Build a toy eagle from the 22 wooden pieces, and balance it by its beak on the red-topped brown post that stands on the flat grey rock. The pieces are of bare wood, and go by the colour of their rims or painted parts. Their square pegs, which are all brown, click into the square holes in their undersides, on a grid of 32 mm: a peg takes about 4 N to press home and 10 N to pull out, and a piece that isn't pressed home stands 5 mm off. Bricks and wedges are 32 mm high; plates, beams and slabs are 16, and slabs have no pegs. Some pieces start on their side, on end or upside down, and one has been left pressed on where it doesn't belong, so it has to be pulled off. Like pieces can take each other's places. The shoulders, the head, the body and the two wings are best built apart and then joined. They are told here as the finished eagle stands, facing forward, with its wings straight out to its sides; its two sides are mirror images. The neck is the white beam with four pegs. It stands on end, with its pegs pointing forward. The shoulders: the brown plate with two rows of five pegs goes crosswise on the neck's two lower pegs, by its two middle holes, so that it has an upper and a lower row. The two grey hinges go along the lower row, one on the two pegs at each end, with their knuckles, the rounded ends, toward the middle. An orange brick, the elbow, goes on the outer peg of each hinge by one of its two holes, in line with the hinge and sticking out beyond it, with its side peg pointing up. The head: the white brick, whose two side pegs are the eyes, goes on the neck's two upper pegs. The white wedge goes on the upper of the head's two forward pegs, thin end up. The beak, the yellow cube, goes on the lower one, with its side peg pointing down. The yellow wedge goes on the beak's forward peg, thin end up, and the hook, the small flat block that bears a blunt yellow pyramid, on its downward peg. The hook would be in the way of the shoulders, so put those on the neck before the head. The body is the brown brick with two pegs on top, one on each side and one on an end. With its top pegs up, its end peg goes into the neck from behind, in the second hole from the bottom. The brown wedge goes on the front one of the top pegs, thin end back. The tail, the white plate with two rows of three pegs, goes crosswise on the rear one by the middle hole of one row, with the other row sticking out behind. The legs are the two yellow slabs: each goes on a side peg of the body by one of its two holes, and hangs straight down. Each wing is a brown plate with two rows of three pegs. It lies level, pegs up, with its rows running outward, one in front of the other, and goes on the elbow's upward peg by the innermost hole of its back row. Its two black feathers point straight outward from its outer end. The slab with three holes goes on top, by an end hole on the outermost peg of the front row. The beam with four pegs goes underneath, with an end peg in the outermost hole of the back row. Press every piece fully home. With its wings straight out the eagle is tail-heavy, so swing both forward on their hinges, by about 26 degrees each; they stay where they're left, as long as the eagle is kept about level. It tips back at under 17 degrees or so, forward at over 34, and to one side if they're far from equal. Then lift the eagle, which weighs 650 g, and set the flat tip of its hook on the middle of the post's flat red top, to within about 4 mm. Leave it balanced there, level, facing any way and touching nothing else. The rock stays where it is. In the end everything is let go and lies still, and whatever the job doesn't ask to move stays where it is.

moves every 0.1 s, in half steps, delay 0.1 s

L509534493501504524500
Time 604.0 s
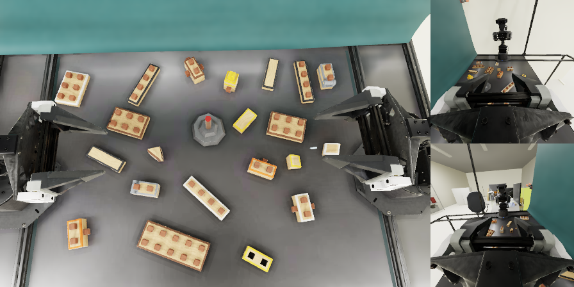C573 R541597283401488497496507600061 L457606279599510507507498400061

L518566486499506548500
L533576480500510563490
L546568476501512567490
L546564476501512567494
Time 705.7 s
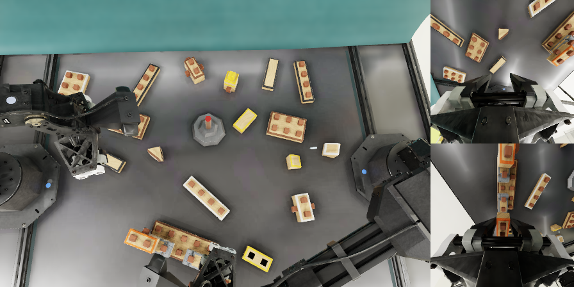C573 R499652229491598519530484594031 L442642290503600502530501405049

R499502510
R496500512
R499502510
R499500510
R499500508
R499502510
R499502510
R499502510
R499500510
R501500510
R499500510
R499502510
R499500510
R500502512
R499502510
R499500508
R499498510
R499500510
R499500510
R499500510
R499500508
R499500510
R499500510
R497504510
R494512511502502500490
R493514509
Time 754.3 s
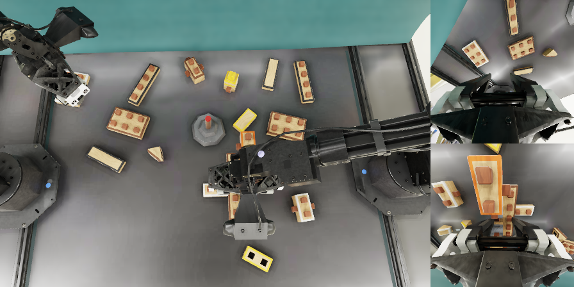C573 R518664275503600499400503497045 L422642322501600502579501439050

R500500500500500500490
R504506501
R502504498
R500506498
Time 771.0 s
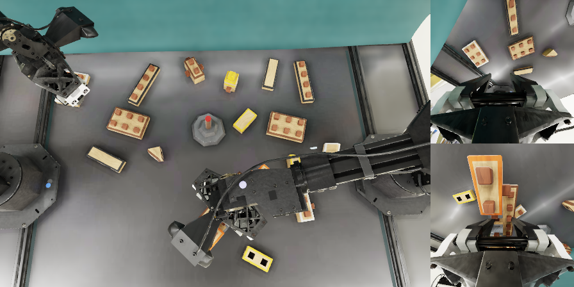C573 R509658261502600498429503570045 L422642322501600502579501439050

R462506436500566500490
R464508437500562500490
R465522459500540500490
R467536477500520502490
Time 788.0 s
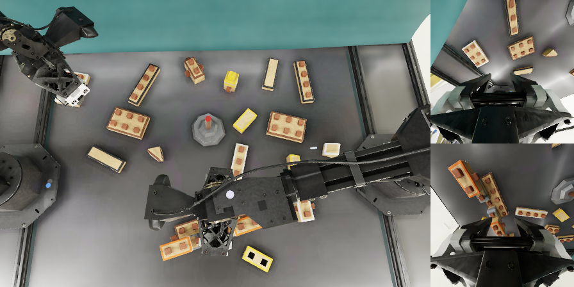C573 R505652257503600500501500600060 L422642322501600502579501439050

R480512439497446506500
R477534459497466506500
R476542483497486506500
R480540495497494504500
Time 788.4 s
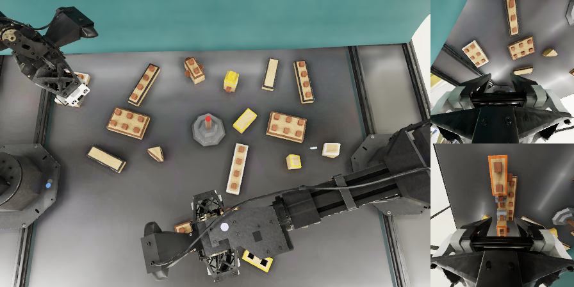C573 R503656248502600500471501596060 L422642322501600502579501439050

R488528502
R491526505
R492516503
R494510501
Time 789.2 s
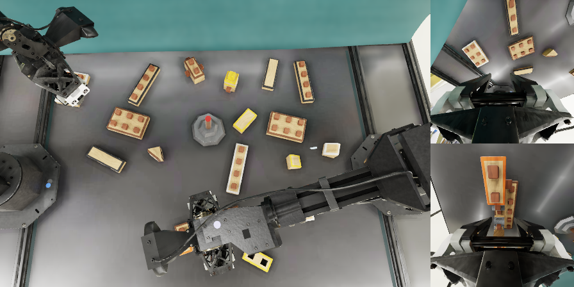C573 R501664249502600500469501595060 L422642322501600502579501439050

R494494497
R497494495
R494494497
R494492497
R494492497
R494494497
R495492495
R495492495
R493490495
R494492497
R495492495
R495492495
R494492497
R494492497
R494494497
R495494495
R495492495
R496492497
R494492497
R497494495
R496492497
R494510499
R493524509
R495532507
R499536506
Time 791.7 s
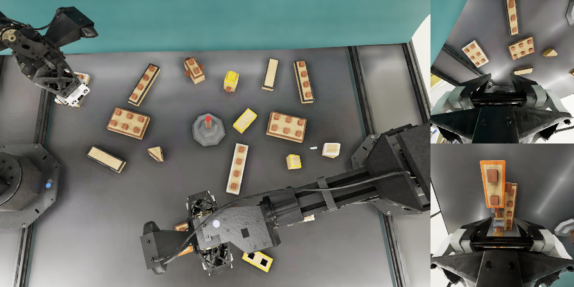C573 R500666250500600499468501595060 L422642322501600502579501439050

R501528504
R503526505
R504516503
R504514501
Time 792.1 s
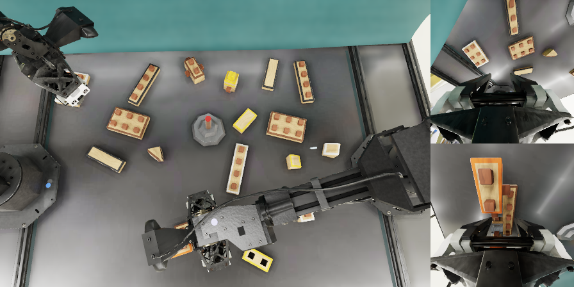C573 R500670250500600499469501595060 L422642322501600503579501439050

R504510501
R504508501
R502504502
R504504503
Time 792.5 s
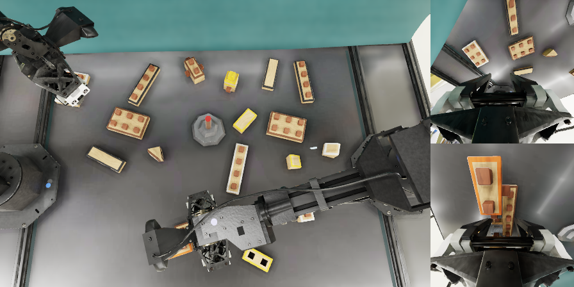C573 R500671250500600499469501595060 L422642322501600503579501439050

R504504503
R504504501
R504506501
R504502501
R504504503
R502504500
R504504501
R502504502
hold
R504504503
hold
hold
R504504501
R504504501
R502504500
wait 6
R502502500
R502502498
R504504501500500500460
R502502500500500500460
R500500498500500500460
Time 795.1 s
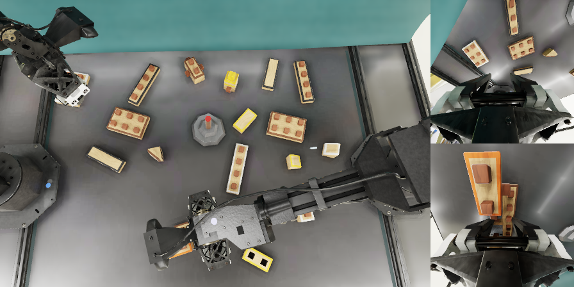C573 R500671250501600499469501595046 L422642322501600502579501439050

R502500500500500500460
R502500500500500500460
R502502500500500500460
hold
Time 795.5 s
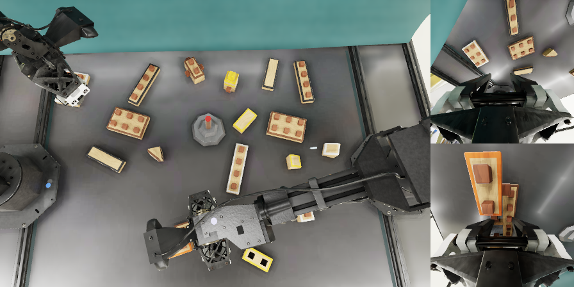C573 R500671250501600499469501595045 L422642322501600502579501439050

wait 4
R503470505502504502490
R507440511504508503490
R523406537509526509490
R534380561514542516490
R551390582517554521490
R561406589519558525490
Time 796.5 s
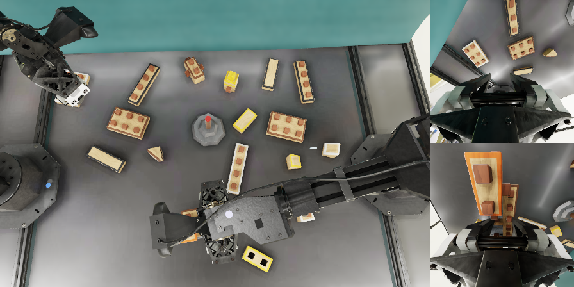C573 R506659257498600505487494599045 L422642322501600502579501439050

R561442585517554525490
R556464574515546524490
R534504549510526515490
R512534532505510509490
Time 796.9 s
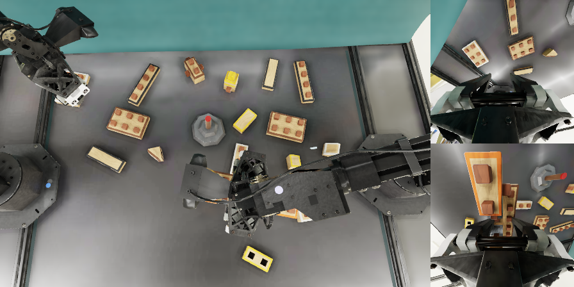C573 R516651271491598517520485597045 L422642322501600502579501439050

R500542518
R498538516
R496532514
R499526510
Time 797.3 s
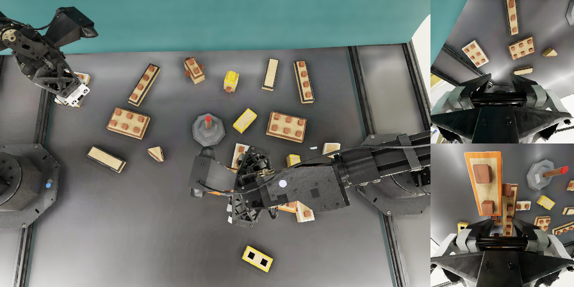C573 R517657275488598518522485596045 L422642322501600502579501439050

R499520508
R497512506
R497508504
R500506502
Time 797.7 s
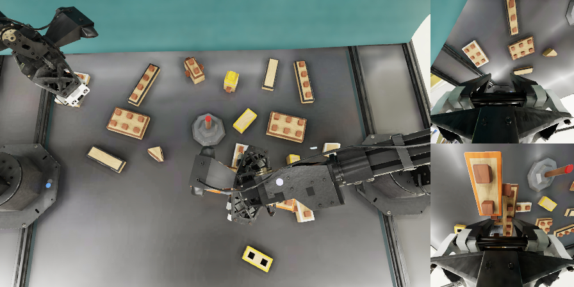C573 R517660276488598518522485596045 L422642322501600502579501439050

R497502504
R497502504
R497502504
R499502504
R499502504
R498500502
hold
R499502504
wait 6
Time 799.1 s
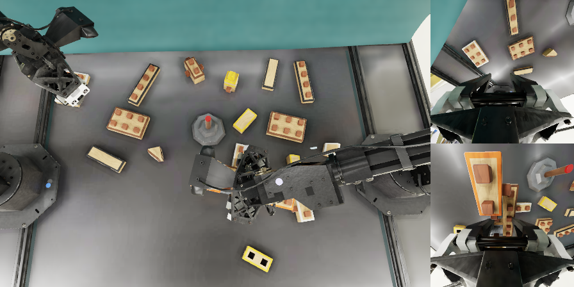C573 R517660276488598518523485596045 L422642322501600502579501439050

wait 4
R497502504500502500490
R495506509
R497508510
R497508506
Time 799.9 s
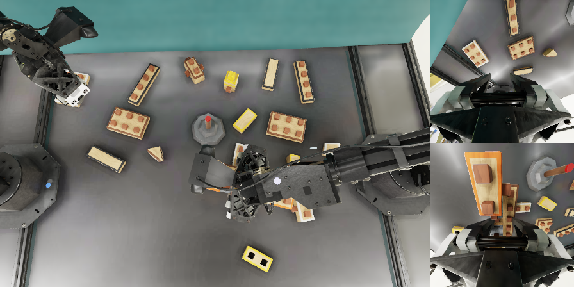C573 R517661277489598519524484596045 L422642322501600502579501439050

R497506504
R500508500
R500508500
R500508498
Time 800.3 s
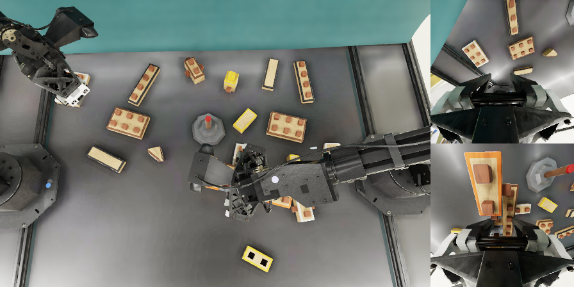C573 R516663277488598519524484596045 L422642322501600502579501439050

R502506498
R500506500
R502506500
R500506500
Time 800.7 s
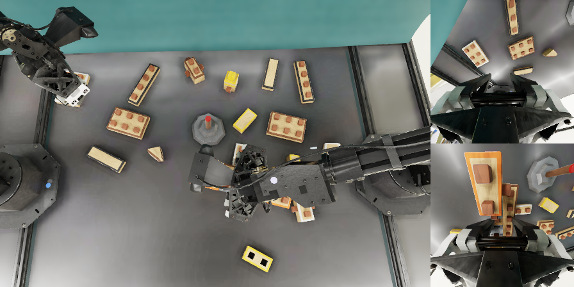C573 R516664277488598519524484596045 L422642322501600502579501439050

R500506500
R502508500
R500500500
hold
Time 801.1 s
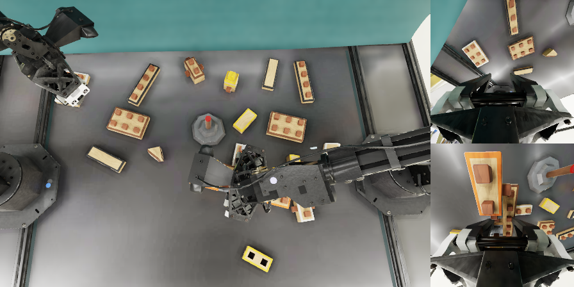C573 R516664278488597519524484596045 L422642322501600502579501439050

R500498498
R502496498
R502494498
R502496498
R503496506
R504496513500502498490
R506498517
R505500519
R502500514
R499502506
R496504501
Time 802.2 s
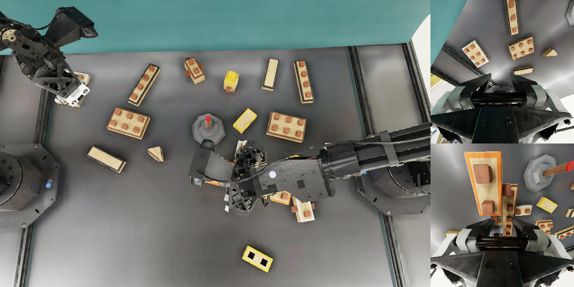C573 R517665280489598519525484595045 L422642322501600502579501439050

R492506501
R490506499
R490506501
R492502503498498500490
R492498501
R492496501492498497490
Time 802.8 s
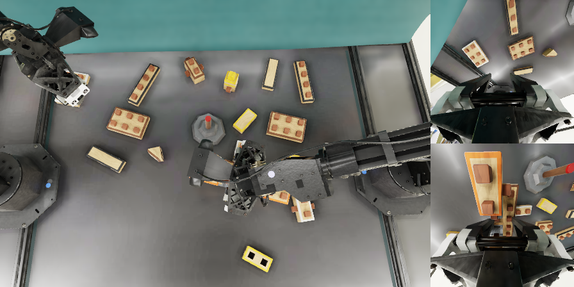C573 R516665280489598519525484596045 L422642322501600502579501439050

R492498503489498494490
R494500503485498492490
R492500503485500492490
R492504503483500492490
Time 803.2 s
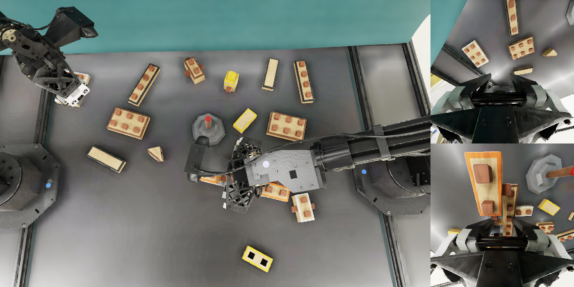C573 R516665281493599512523489597045 L422642322501600502579501439050

R491504505483500492490
R492504501485500492490
R494502501485500492490
R494500497489500494490
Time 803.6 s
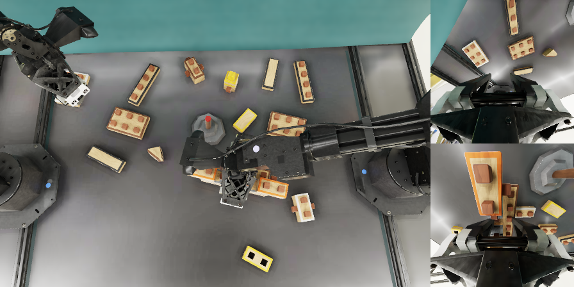C573 R515666281499600503523497597045 L422642322501600502579501439050

R495502495490498497490
R495500493494498497490
R495500491
R497502492
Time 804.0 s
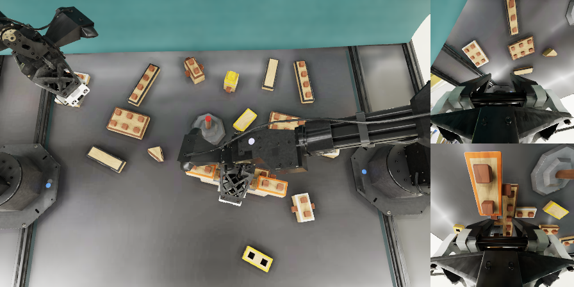C573 R515666281502600499523500597045 L422642322501600502579501439050

R495498491
R495498491
R495496491
R500500500500500500490
hold
hold
hold
hold
R502504498
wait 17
R498502500
R500506498
R502510498
R504512501
R504516501498500498490
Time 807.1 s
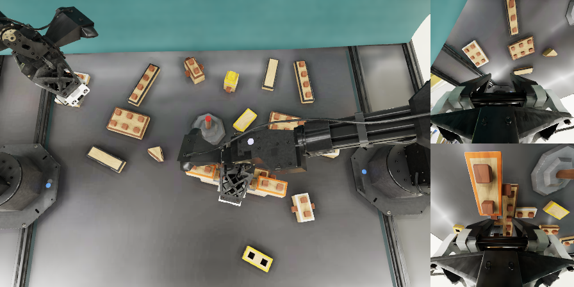C573 R515667281502600499523500597045 L422642322501600502579501439050

R508518499
R508518499
R510522499501500494490
R508518501505500495490
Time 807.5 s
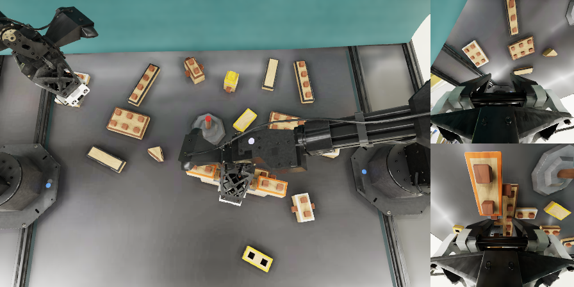C573 R515667281501600499523501597045 L422642322501600502579501439050

R508518499509500495490
R512522500505500497490
R514524502498498500490
R512524502492500497490
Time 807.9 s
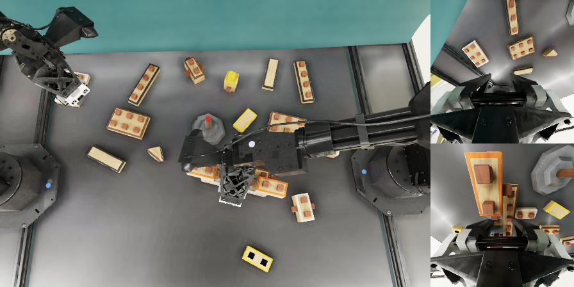C573 R516667281500600500523500597045 L422642322501600502579501439050

R512526502489500490490
R514528500494500483490
R516532500501500478490
R516532498504500484490
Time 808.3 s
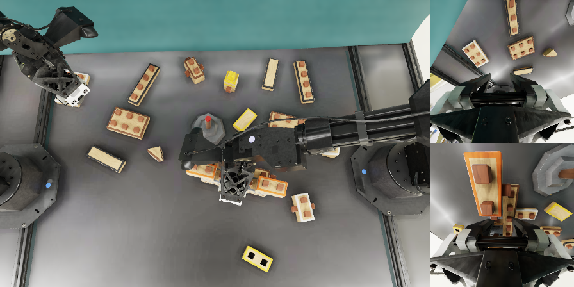C573 R515668281502600497523502597045 L422642322501600502579501439050

R520534499506500489490
R520538501505500493490
R500500500500500500490
R500500500
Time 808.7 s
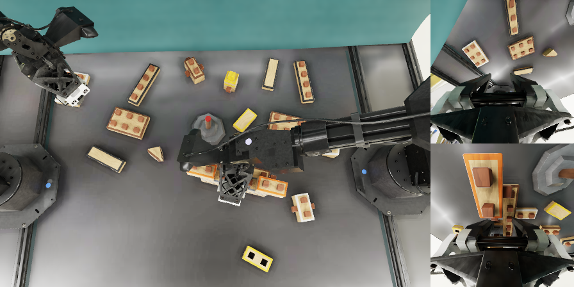C573 R516668281503600499523500597045 L422642322501600502579501439050

hold
R502506500
R504506499500500498517
R502506500500500498517
R502506500500500498514
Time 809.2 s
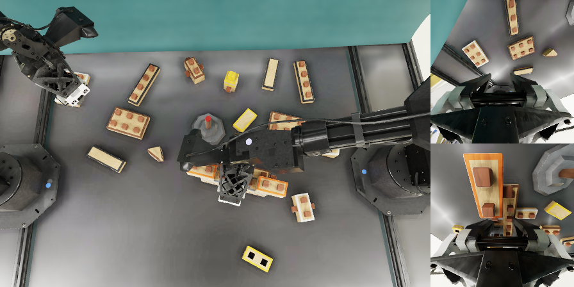C573 R515668281503600498523501597052 L422642322501600502579501439050

R503506508
R505508511
R505506511
R503506508
R505476511
R505442509
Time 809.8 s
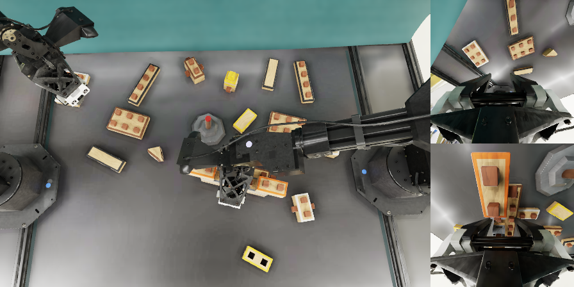C573 R516668280504600498522501597059 L422642322501600502579501439050

R508390503
R503342490501496506500
R531346462501488508500
R562370434499480508500
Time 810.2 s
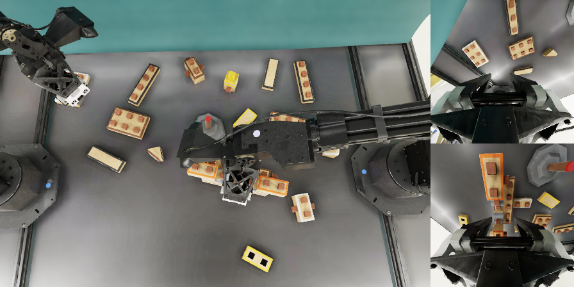C573 R520650280506600499521499598060 L422642322501600502579501439050

R592416416501472508500
R617456411499468506500
R631486425499466504500
R636502436499466506500
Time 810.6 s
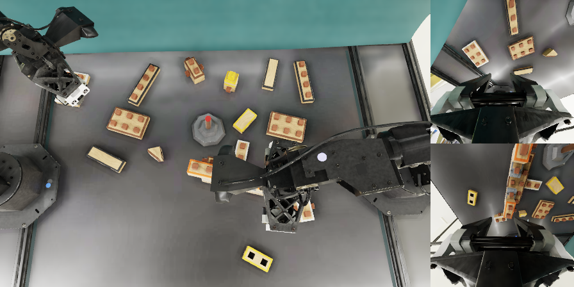C573 R538640265504600500502500600060 L422642322501600502579501439050

R621534456499470504500
R601562471499474504500
R558576492500486502500
R522578501
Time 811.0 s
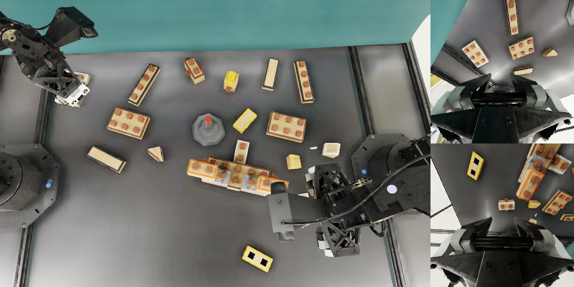C573 R557649259502600500487501599060 L422642322501600502579501439050

R501564508
R496552512
R496540512
R494532511
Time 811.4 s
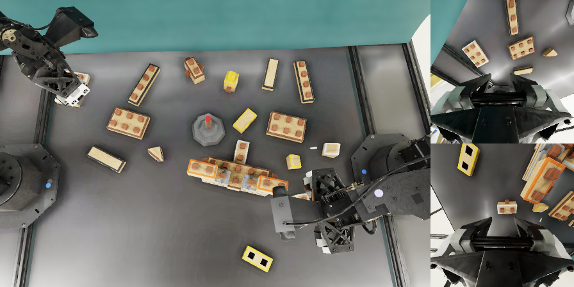C573 R557658260501600499487501599060 L422642322501600502579501439050

R497524510
R497516508
R499510506
R499506504
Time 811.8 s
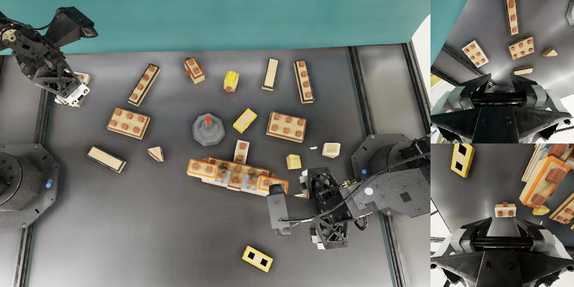C573 R556661261501600499487501599060 L422642322501600502579501439050

R500504502
R501504504
hold
R499502504
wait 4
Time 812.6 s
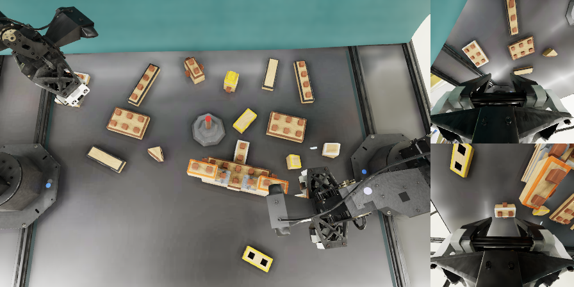C573 R556661262501600499487501599060 L422642322501600502579501439050

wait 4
R499510504500496500500
R501524510502492500500
R501526510
R499522506
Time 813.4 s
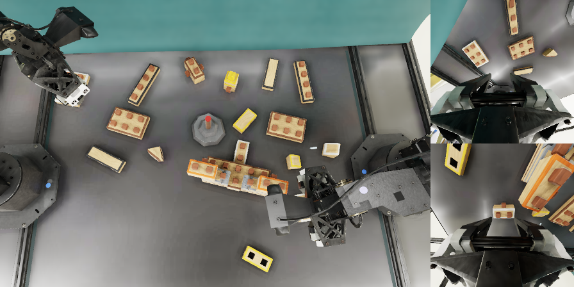C573 R556664263502600500484500599060 L422642322501600502579501439050

R500518502
R500516502
R500510502
R500508500
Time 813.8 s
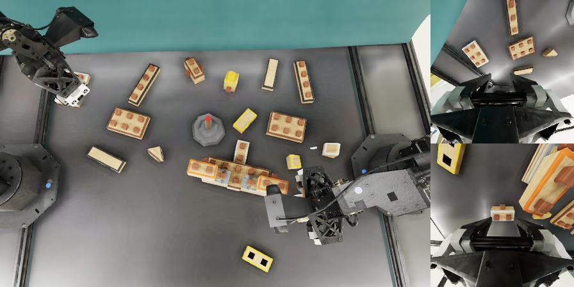C573 R557667264501600501484500599060 L422642322501600502579501439050

R496504497
hold
hold
hold
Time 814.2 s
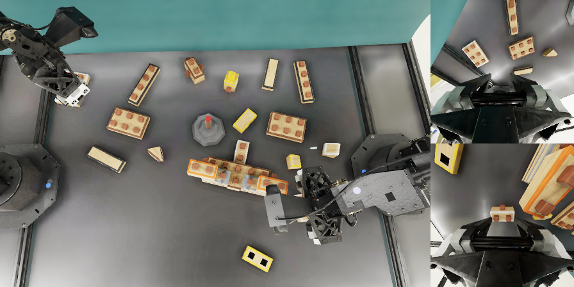C573 R556668264501600501484500599060 L422642322501600502579501439050

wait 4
R498500498
R498500500500500500460
R498500500500500500460
R498498498500500500460
R498498500500500500460
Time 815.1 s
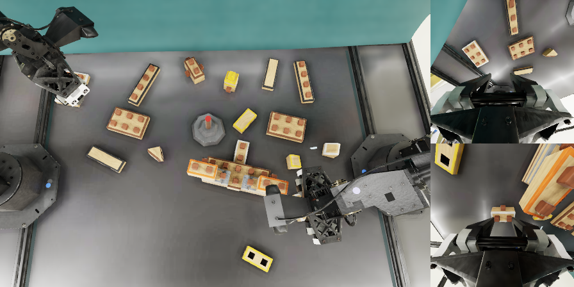C573 R556668264501600501484500599045 L422642322501600502579501439050

R498500498500500500460
R498500500500500500460
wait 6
R498472500
R500448500
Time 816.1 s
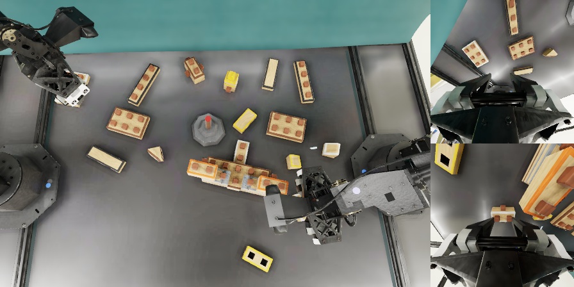C573 R556667264502600501483499599045 L422642322501600502579501439050

R496400497
R496368497
R484350502495502505490
R475350509495506505490
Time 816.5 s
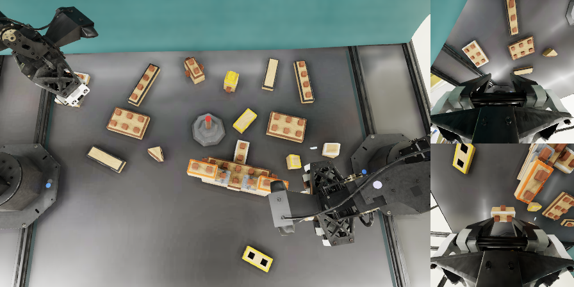C573 R556651264502600501483499599045 L422642322501600502579501439050

R445376533491516507490
R418402553487524508490
R400440579484532512490
R398468593484534514490
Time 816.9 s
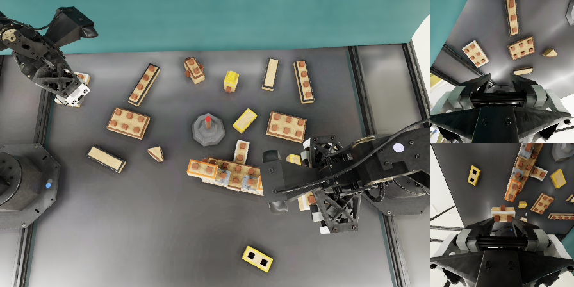C573 R546632270499600496493504600045 L422642322501600502579501439050

R403484606486534516490
R410490615488532516490
R421502618489530519490
R431514620491528519490
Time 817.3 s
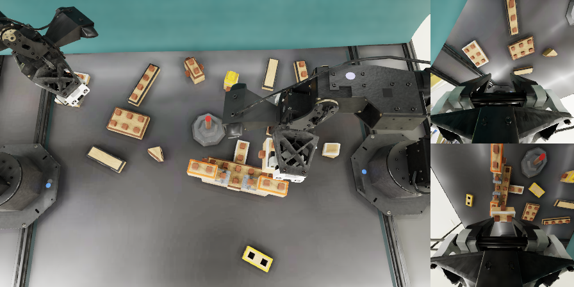C573 R530631288491599489512512599045 L422642322501600502579501439050

R454548583494520515490
R471576547497512510490
R487584508497504506490
R497580495
